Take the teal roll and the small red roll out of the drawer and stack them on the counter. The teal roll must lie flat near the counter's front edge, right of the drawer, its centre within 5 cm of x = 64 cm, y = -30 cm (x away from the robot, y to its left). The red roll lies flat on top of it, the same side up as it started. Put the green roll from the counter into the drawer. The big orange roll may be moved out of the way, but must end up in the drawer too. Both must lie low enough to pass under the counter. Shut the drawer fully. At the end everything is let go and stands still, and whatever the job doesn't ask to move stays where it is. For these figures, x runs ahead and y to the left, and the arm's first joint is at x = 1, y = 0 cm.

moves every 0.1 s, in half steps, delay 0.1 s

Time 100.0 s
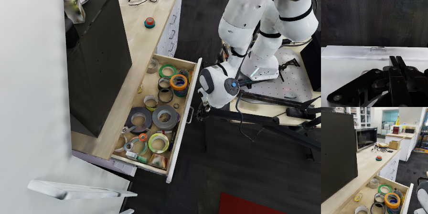C562 R552726354480598507472501404000e583563394

R468538505
R461524510
R444516513
R422512518
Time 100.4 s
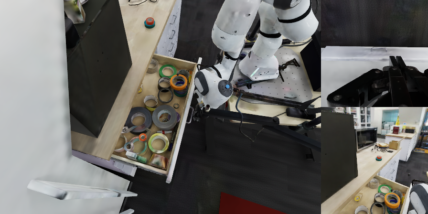C562 R548731356481598506472501404000e579567393

R405510525
R383510532
R368508535
R359508537
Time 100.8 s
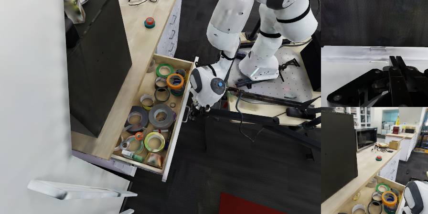C562 R542731358482598505472500404000e577568396

R387508531
R392510528
R396510527
R396512525
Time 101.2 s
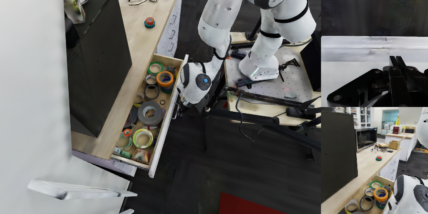C562 R526731363481598505472499404000e573571401

R421512518
R416514519
R409514522
R399514523
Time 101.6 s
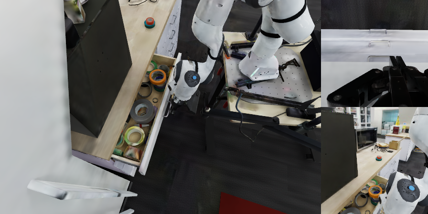C562 R515730366481598505472499404000e569573405

R416514519
R406514521
R399514523
R392514526
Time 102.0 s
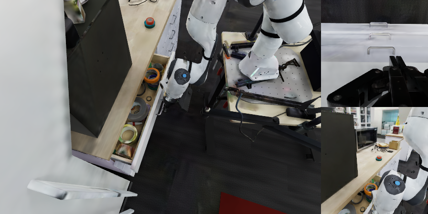C562 R505731369481598505472499404000e566576409

R412514520
R406514521
R406514521
R421514516
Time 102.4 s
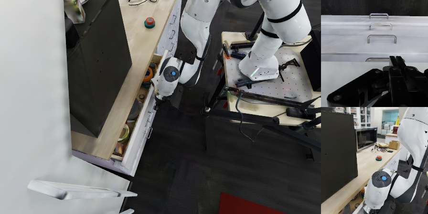C562 R494730372481598505472499404000e563580413

R425514515
R432514514
R447516509
R451516508
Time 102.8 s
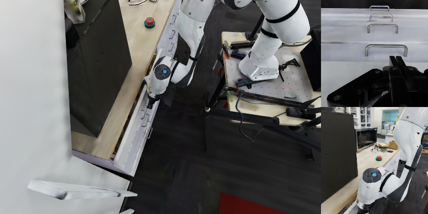C562 R485730375480598505472500404000e561584416

R456516507
R464516505
R467516503
R469516503
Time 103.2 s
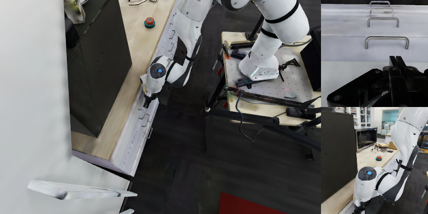C562 R480730376480598506472500404000e560586417

R471516502
R469516502
R469514503
R467514503
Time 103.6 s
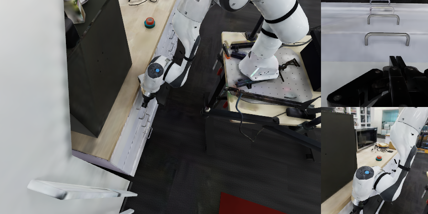C562 R477731377480598506472500404000e559587418

R471514502
R475514501
R477514501
R477512501
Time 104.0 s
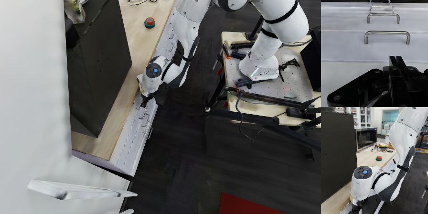C562 R476731377481598506472500404000e559588418

R479510502
R479510502
R479508502
R479508502
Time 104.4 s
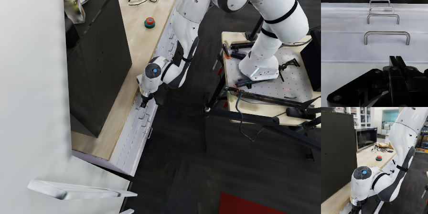C562 R476732377481598505472500404000e558589418

R479506504
R481504504
R481502504
R481500504
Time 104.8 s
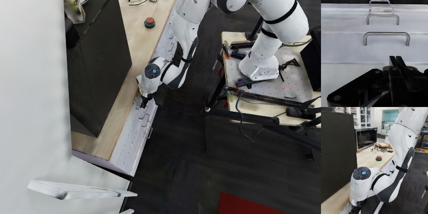C562 R476732377482598505472500404000e558589418

R481500504
R505490497501500504515
R529482490501500504515
R546452485501500504533
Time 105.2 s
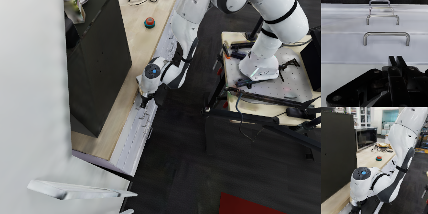C562 R476732377482598505472500404006e558589418

R565424481502500502524
R579390482503502503540
R592366483504502501539
R599354486504502499540
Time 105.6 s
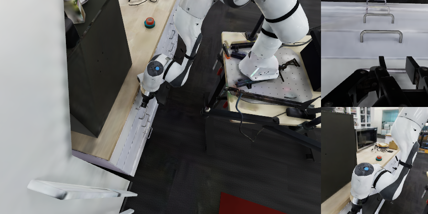C562 R478723374479598504473498404034e562582418

R590392499503504497540
R593394506503504495536
R579436513503504495527
R569464513504502493519
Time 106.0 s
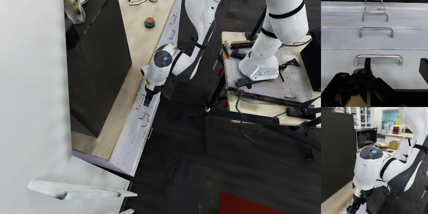C562 R484705370478597504472498404069e571568418

R557488512503502495510
R549502509503502495500
R543504507501502494500
R540504506
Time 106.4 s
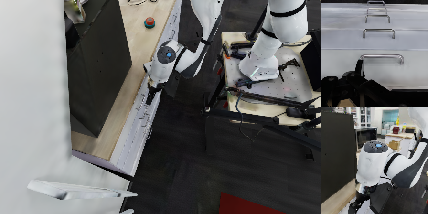C562 R487702371478597505472499404083e574564418

R532500505
R522496503
R510494500
R502494498
